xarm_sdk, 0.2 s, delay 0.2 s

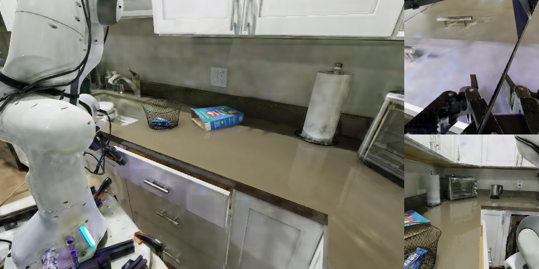R 242 280 -86, 47 -37 -80, -4 90 -44, 33. Camera -19 -499 430, 63 64 -44, 72 -70 2
arm.set_servo_cartesian([241.6, 279.5, -86.0, -151.3, 23.8, -164.9])
arm.set_gripper_position(320)

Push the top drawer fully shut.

arm.set_servo_cartesian([296.4, 294.7, -79.8, -150.0, 30.8, -164.4])
